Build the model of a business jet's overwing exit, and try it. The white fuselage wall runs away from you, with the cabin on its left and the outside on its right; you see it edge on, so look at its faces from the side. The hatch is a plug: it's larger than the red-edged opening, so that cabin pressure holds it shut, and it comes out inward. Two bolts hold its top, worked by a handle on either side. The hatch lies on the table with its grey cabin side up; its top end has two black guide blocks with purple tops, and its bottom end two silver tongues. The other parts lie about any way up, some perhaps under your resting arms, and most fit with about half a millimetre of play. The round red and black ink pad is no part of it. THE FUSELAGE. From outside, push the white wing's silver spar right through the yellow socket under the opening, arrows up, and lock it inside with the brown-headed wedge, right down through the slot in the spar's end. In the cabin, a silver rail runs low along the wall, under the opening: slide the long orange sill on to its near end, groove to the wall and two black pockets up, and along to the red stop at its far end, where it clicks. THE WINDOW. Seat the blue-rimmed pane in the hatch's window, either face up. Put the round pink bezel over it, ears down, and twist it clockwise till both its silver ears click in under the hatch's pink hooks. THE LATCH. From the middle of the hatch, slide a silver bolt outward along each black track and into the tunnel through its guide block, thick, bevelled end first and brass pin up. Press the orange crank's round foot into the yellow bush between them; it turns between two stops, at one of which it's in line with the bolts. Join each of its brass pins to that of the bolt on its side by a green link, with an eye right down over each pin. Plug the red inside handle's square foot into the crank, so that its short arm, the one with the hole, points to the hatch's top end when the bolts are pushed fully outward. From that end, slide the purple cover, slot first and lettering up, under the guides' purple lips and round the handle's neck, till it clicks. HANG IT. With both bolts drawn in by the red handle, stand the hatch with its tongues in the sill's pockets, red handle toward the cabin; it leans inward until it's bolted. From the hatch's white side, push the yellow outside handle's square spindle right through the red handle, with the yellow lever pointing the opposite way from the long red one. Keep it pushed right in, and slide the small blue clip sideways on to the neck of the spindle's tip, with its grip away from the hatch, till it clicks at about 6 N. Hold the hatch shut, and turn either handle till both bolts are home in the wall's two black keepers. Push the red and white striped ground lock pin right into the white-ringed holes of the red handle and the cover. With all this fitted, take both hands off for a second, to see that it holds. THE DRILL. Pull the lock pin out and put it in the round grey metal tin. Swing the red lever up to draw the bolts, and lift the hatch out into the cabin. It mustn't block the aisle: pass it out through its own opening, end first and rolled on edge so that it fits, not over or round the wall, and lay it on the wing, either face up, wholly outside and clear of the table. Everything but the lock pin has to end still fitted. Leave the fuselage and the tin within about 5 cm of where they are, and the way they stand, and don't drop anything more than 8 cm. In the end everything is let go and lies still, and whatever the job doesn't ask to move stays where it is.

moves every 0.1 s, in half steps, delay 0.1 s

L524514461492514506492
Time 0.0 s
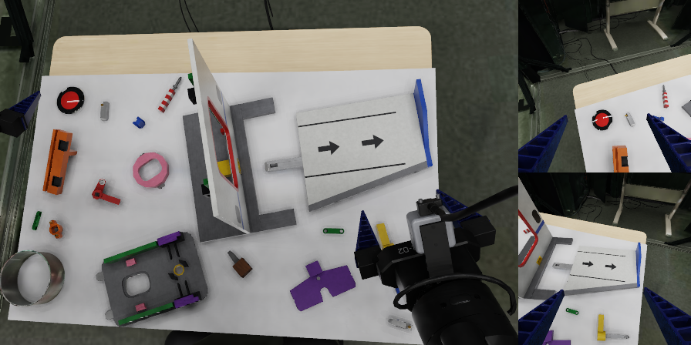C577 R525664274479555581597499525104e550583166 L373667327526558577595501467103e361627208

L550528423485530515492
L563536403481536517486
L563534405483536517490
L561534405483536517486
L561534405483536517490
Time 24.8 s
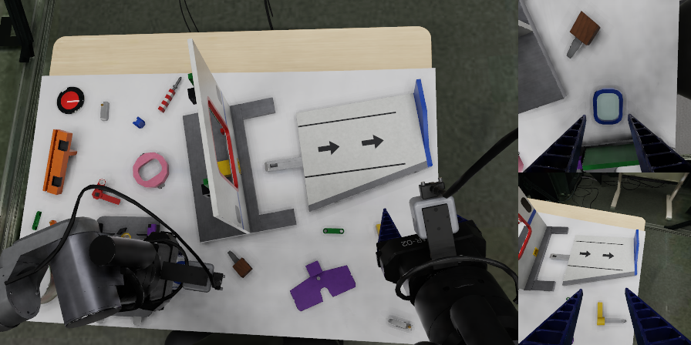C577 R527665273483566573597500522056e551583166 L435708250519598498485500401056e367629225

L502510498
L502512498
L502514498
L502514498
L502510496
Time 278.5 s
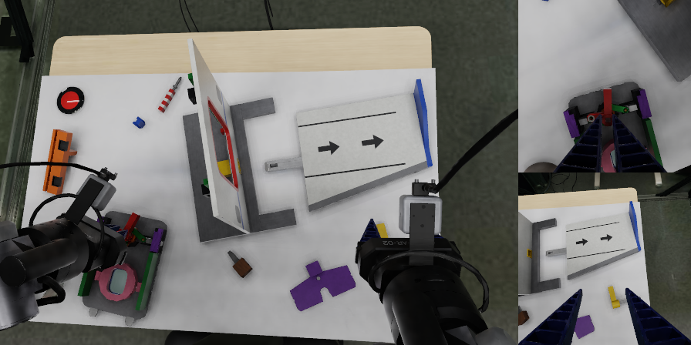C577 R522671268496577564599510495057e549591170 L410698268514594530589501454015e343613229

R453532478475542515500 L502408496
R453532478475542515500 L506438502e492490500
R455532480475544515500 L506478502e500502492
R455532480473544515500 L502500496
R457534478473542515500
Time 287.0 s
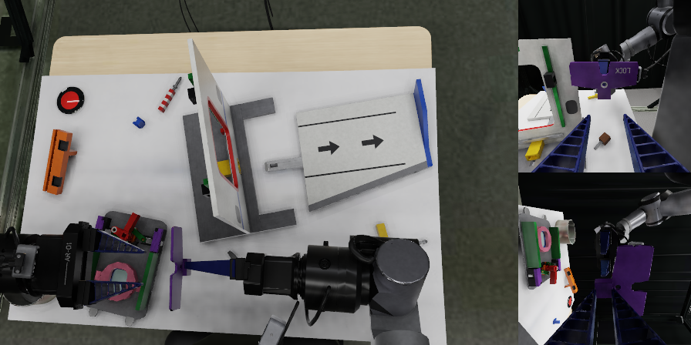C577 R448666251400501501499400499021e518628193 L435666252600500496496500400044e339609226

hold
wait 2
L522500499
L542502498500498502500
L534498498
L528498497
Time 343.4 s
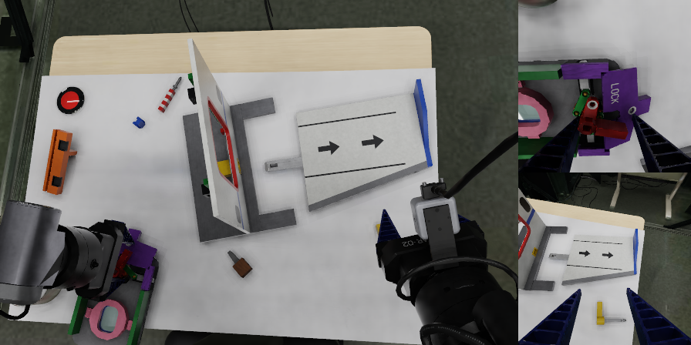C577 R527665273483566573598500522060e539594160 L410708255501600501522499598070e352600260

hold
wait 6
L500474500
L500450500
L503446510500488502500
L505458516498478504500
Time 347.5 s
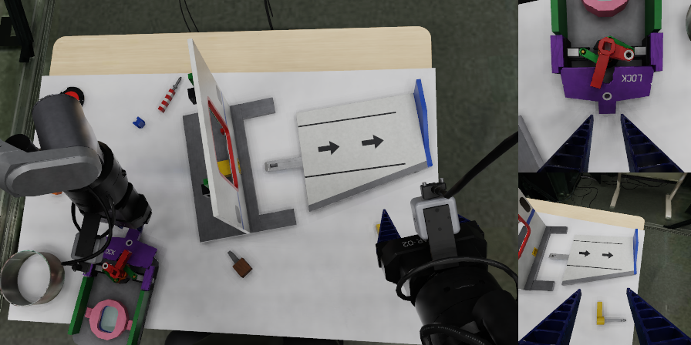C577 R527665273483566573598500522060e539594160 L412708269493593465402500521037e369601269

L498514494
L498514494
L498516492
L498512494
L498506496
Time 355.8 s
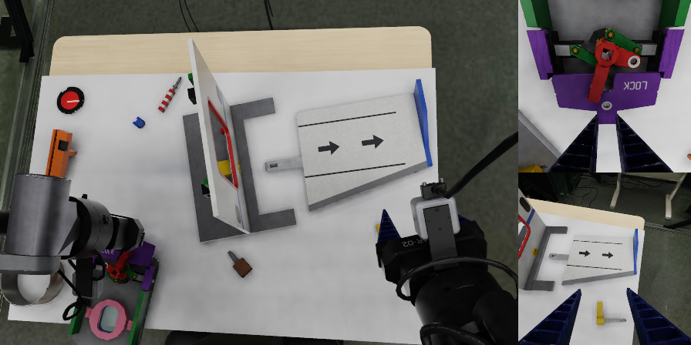C577 R527665273483566573598500522060e539594160 L411707270499600503402499520023e356600262

L500500492
L498500494
L498500492
L498500496
hold
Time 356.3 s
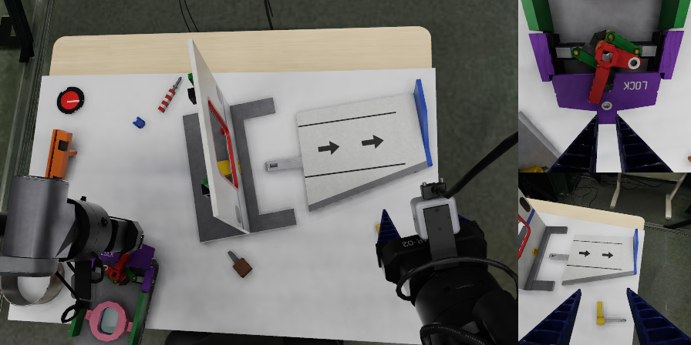C577 R527665273483566573598500522060e539594160 L411707269500600502402500520023e355600262

hold
hold
L500500500502500500505
hold
L500500500502500498500
hold
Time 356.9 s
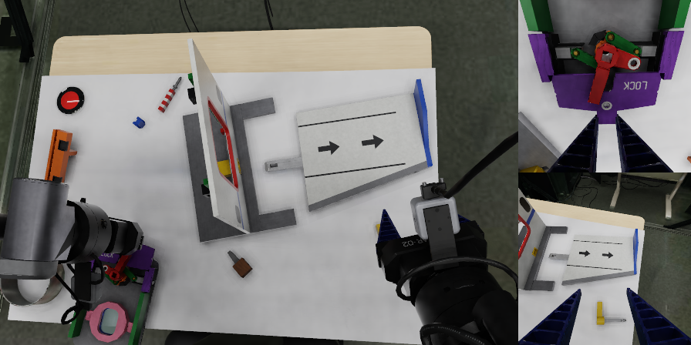C577 R527665273483566573598500522060e539594160 L411707269500600503402500520024e355600261

L500498500504500498500
hold
hold
L498500498502500500500
hold
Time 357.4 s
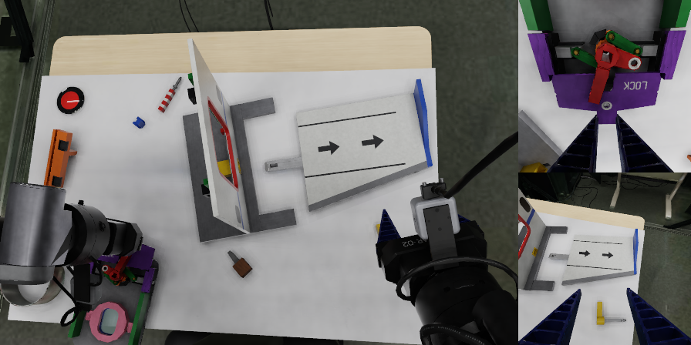C577 R527665273483566573598500522060e539594160 L411707269502600505402501520024e354601260

L498502496
L498502496502500502500
L498500496
L500500494
L500500494
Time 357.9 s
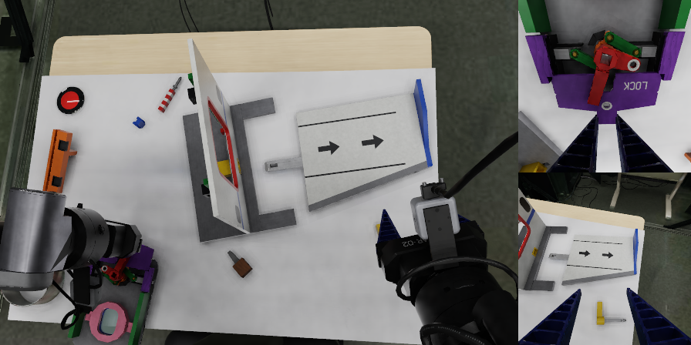C577 R527665273483566573598500522060e539594160 L411707268501600507402499520024e354601260

L502500496502500500500
L500500496
L500502496
L500502494502500500500
L500502494
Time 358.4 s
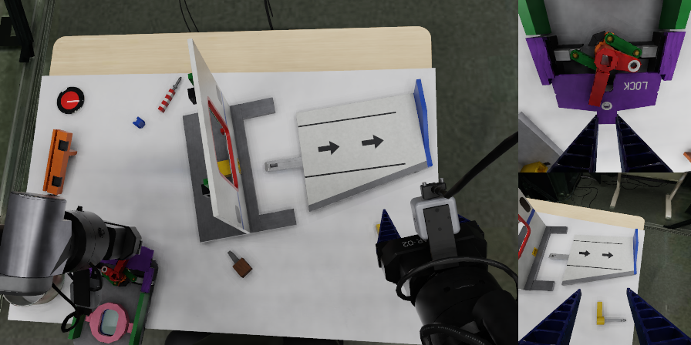C577 R527665273483566573598500522060e539594160 L411707268501600508402499520024e353601259

L500502494
L500502494500500502500
L500500494
L500500494
hold
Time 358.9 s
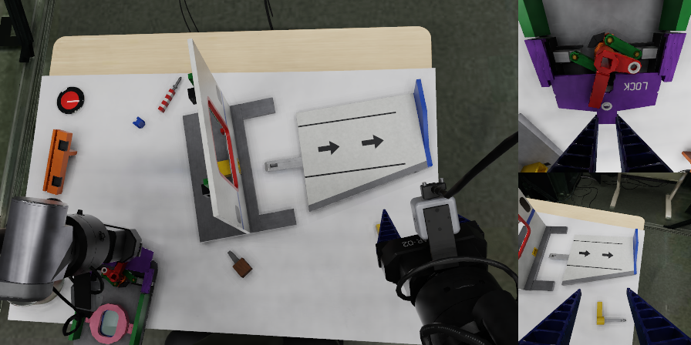C577 R527665273483566573598500522060e539594160 L411707267500600510402498520024e354602259

hold
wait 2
L498500500500498498500
L498502500498494498500
L498500498498494498500
L498500498
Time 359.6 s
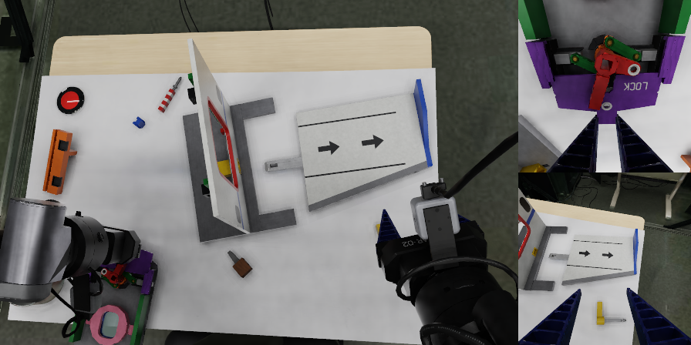C577 R527665273483566573598500522060e539594160 L410707266501600508402499518024e353602258

L500500496
L500500496
L500500494
L498500494
L498500494
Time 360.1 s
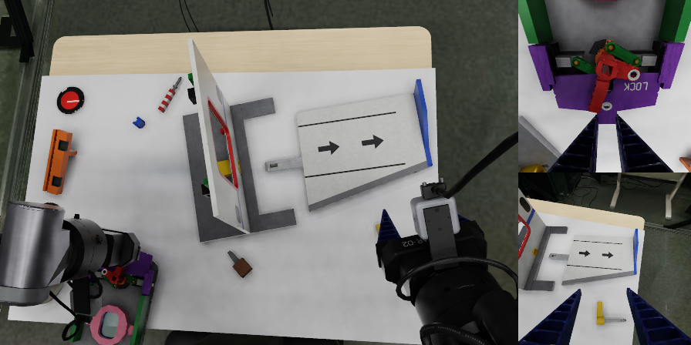C577 R527665273483566573598500522060e539594160 L410707265501600509401500517024e353602258

L498500494
L498500496
hold
hold
hold
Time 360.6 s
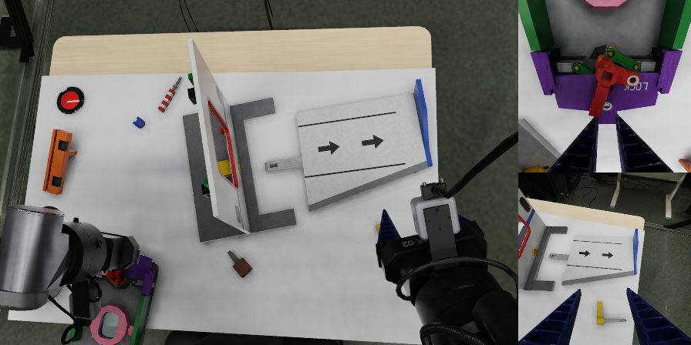C577 R527665273483566573598500522060e539594160 L410707264501600508401500517024e352603257

hold
hold
L500500502498502500514
L500500502498502500506
L500498504
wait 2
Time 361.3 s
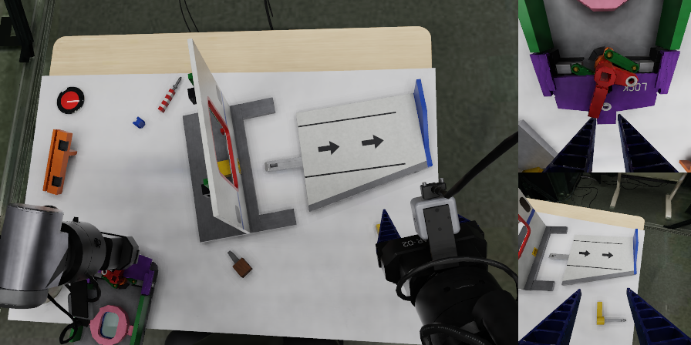C577 R527665273483566573598500522060e539594160 L410707264501600507402500518030e352602257

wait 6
L500476498
L500454496
L504456494502514500506
L503472490500530500506
L499486488498544502514
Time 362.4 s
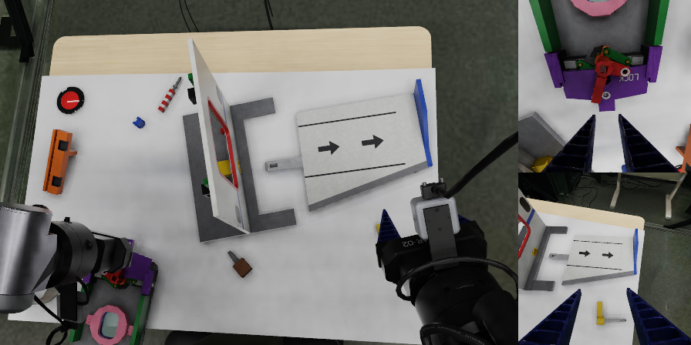C577 R527665273483566573598500522060e539594160 L410700263501600507403499525033e350598259

L500494492498552502511
L500498492498554502516
L498500492498554504511
L497500490498556504516e498496500
L501500488498556502511e494500494
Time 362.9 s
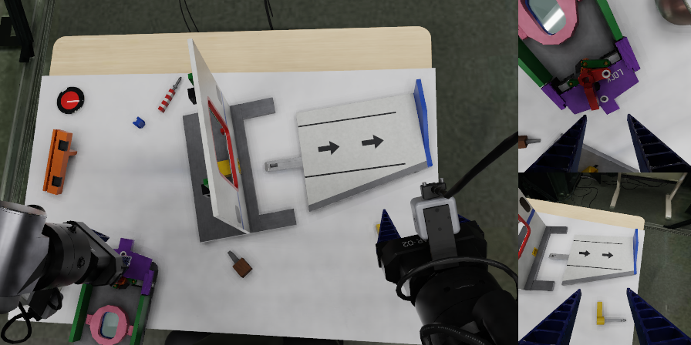C577 R527665273483566573598500522060e539594160 L410699260502600505426498568056e351593263

L499502486498552502516
L499502486498554502511
L499502488498554502516
L501502488498554502511e498502498
L501502488498556502516e496508492
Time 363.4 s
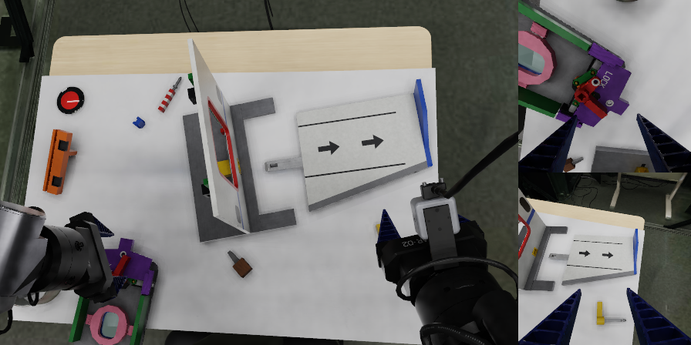C577 R527665273483566573598500522060e539594160 L410699256501600503469498595081e352591265

L499502488496552502511
L498502492498552502516
L500502492498554502511e504504502
L500502492498532502506e498512492
L502502498
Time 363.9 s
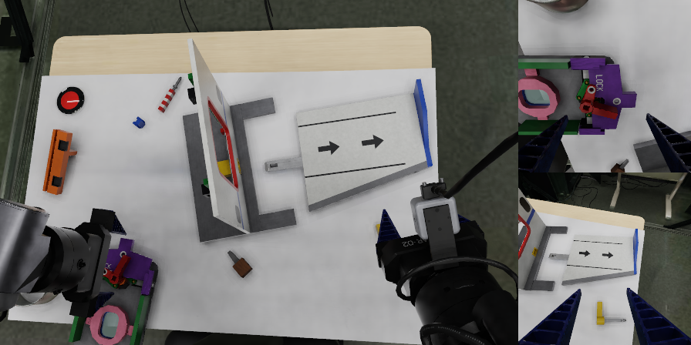C577 R527665273483566573598500522060e539594160 L410699253500600500517500599103e353591265

hold
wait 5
L500506498
L500512498
L500516500
L500514500e491522478
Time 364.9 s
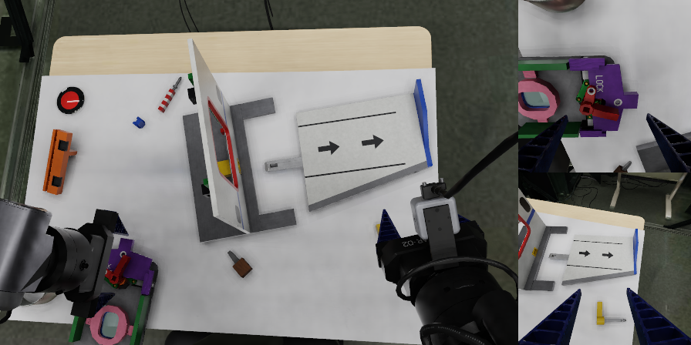C577 R527665273483566573598500522060e539594160 L410700253500600500518500598103e353593265

L500514498e489524475
L500514498
L498514502
L500512502
L500512500
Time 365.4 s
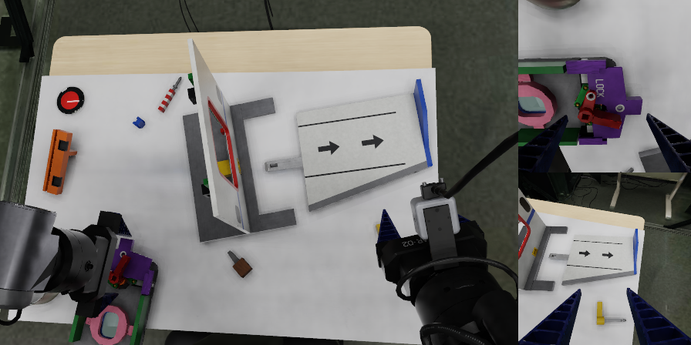C577 R527665273483566573598500522060e539594160 L410704253500600500518500598103e352597261

L500514498e497516486
L500516498e495516484
L500514500
L502510502
L502510500
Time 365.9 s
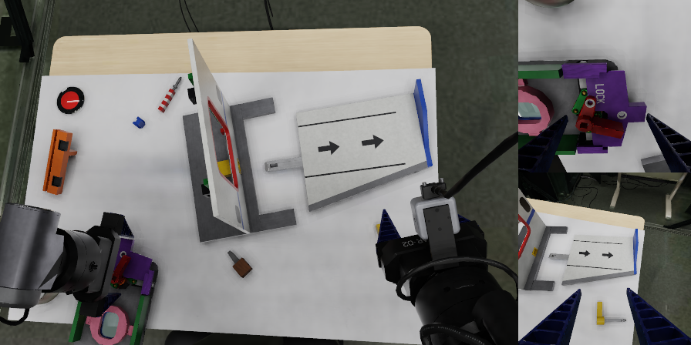C577 R527665273483566573598500522060e539594160 L410708253500600500518500598103e352600259

L502510500
L500510500
L500506500
hold
hold
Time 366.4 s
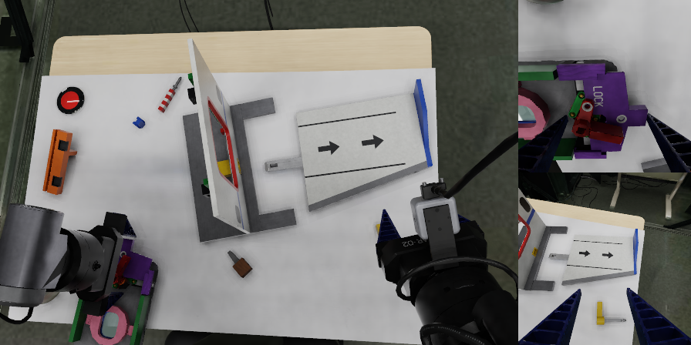C577 R527665273483566573598500522060e539594160 L410709253500600500518500598103e352601259

hold
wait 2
L500500500500498500460
L500500500500498500460
L500500500500500500460
L500500500500500500460
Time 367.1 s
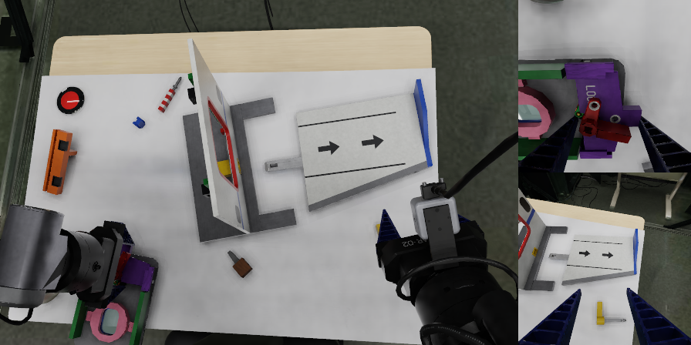C577 R527665273483566573598500522060e539594160 L410709253500600500517500598074e352601259

L500500502500500500460
L500500502500500500460
L500500502500500500460
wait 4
L501500512
L503500524
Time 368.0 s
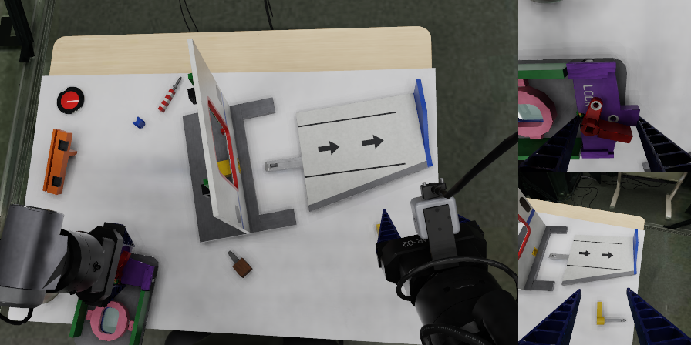C577 R527665273483566573598500522060e539594160 L410710253500600499518501598071e353601259

L506500534
L506500542
L504498538
L502498532
L501498528
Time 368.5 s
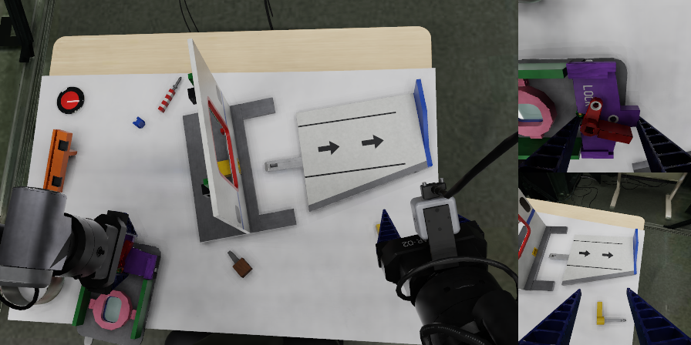C577 R527665273483566573598500522060e539594160 L411710257500600499518501598071e354600261

L503498520
L503498520
L503498520
L503498524
L505498524
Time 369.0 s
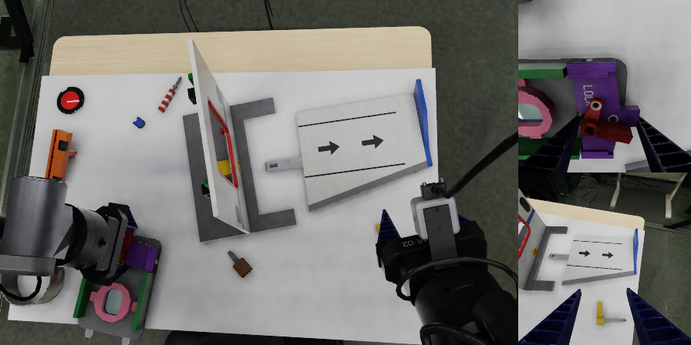C577 R527665273483566573598500522060e539594160 L411710261500600499518501598071e355600262

L503498518
L503498512
L500498508
L500498508
L502498508
L502498508
L500498508
L500498508
L500498508
L502498508
L502498508
L500498508
L500498506
L502498506
L502498506
L500498506
L500498506
L500498506
L500498506
L502498506
L500498506
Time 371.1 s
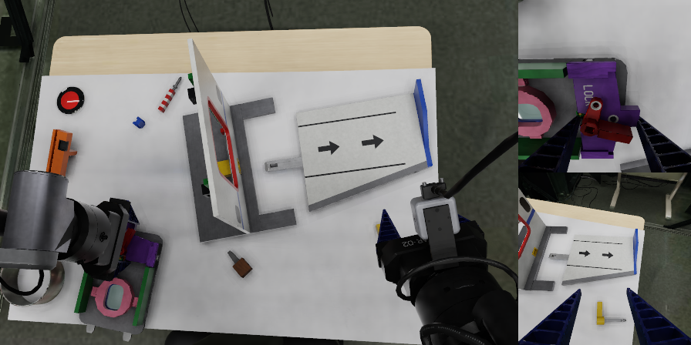C577 R527665273483566573598500522060e539594160 L412710263500600499518501598071e356599263

L500498504
hold
hold
hold
L500500502502500500514
L500500500502500500509
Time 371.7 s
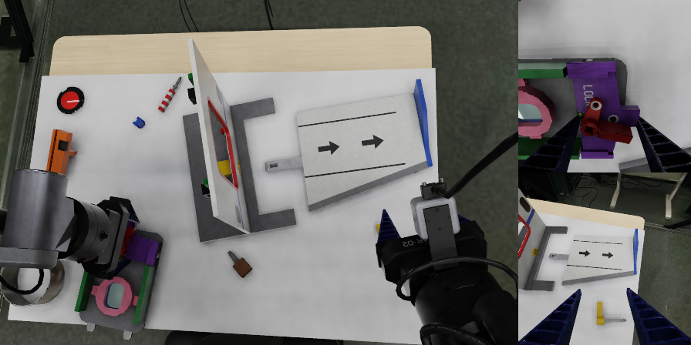C577 R527665273483566573598500522060e539594161 L412709264500600500518500598071e356599263

L500500498500500500507
L498500494
L498502494
L498502494
L500502494
L500502494
L500502494
L500500494
L500500494
L500502494
L500502494
L500500494
L500500494
L500500496
L500502496
L500502496
L500500496
L500500494
L500500496
L500500496
L500502496
L500502496
L500500496
L500500494
L500500496
L500500496
L500500496
L500502496
L500502496
R514520531484502499500 L500474496
R529542565470504496500 L500446496
R539540590470504492493 L508446506494486496500
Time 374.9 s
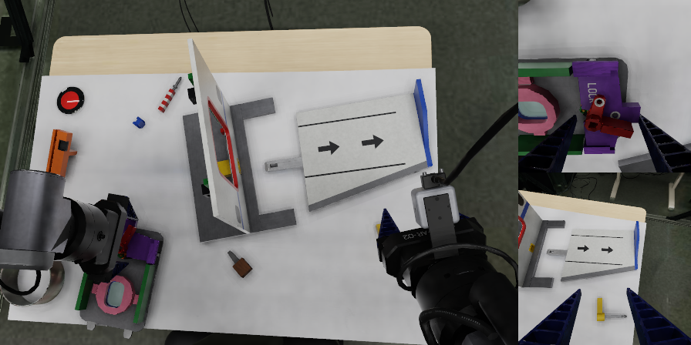C577 R528668273484571569598502521060e540597164 L412708264500600500518500598080e355598263

R534544586468506494493 L517462511488472495500
R534546586466506494492 L521480519482460495500
R536546586466504494500 L521492523480452495500
R536546584466504494494 L521498525480448495500
R536548582464506494500 L523500521478448495500
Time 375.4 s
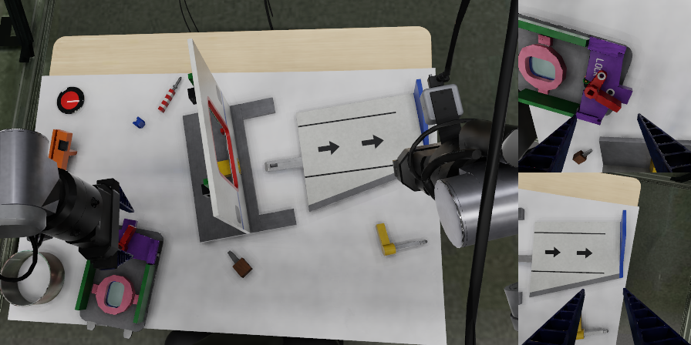C577 R538681297492590542599502515050e551610206 L416699267506599486486514598080e354594265

R534548580464508494494 L523502519478448495505
R534548580464508494500 L523502519478448495505
R520528547480504495500 L523502517476448495505
R507508516494502498500 L523502519476448495500
R502504498 L521502519476448497500
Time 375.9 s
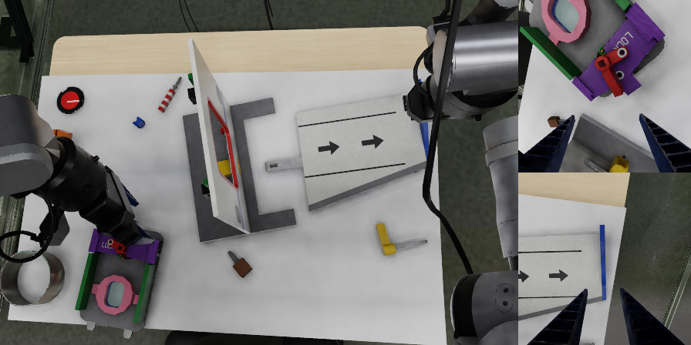C577 R546690313498598519599500510044e544608240 L422698272521594472445535576085e355597264

L521502517476448497500
R496500500 L521502517476450497500
R496502500 L521502517476450497500
L523502517474450497505
L523502517474450497505
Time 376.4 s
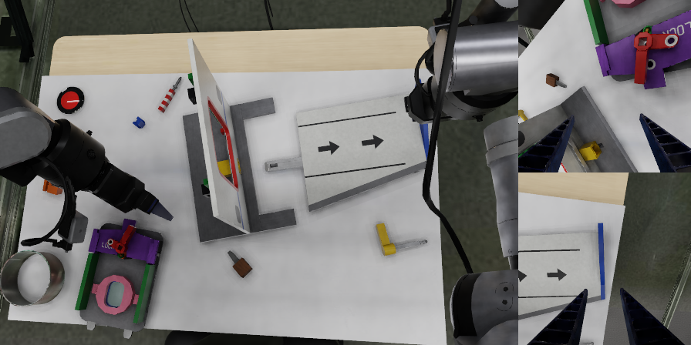C577 R546691313498598518599500510044e544608240 L428698277538586465420549535087e357601262

L521502517474450497505
L521502517474450495500
L521502515472450495500
L521502515472450497500
L521502517472450495500
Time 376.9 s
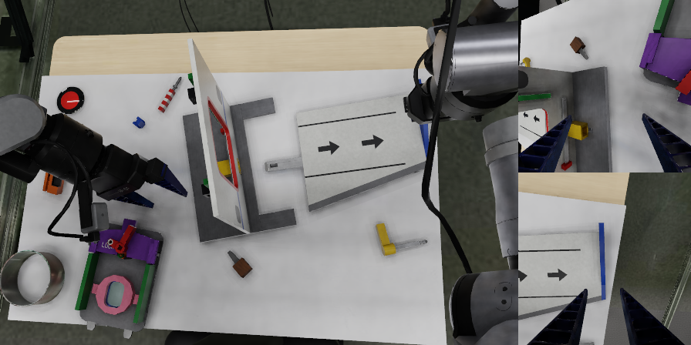C577 R546691313498598518599500510044e544608240 L433698282556576467418554484092e359606260

L521500517472452495500
L519502515470452496505
L523500517470452496505
L521502515470452496500
L521502515472452493500
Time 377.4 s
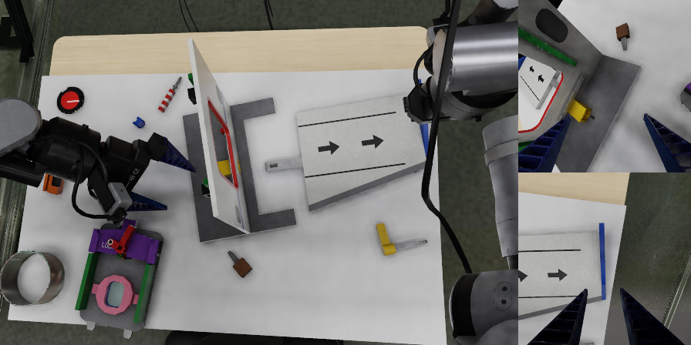C577 R546691313498598518599500510044e544608240 L438698287572566477438546437096e359610256

L521502513470452494500
L523502513470454494500
L525498515470454492505
L523498515469454490505
L521500513469454490500
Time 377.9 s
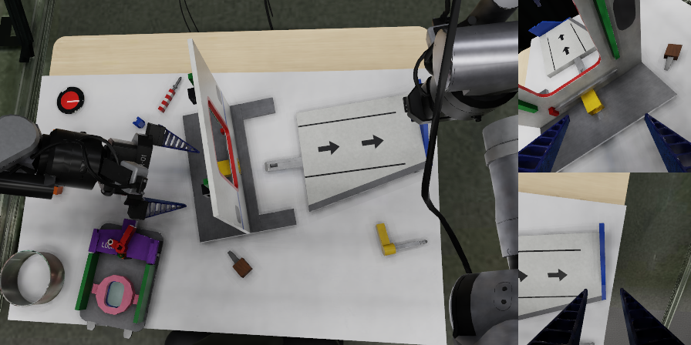C577 R545691313498598518599500510044e544608240 L443698292582557494475527407100e358613251

L523500513469454490500
L525500513469456490500e497506486
L525498513469456490500e497506490
L512502501482476495500
L504502494494494498500
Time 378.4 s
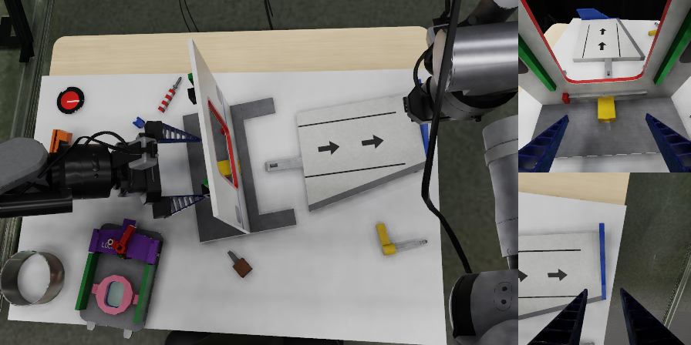C577 R545691313498598518599500510044e544608241 L448698296585551514515502401101e358616247

L500504496
L500502496
L500502496
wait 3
R500512502500500500488
R500524502500500500488
R500528500498502500493
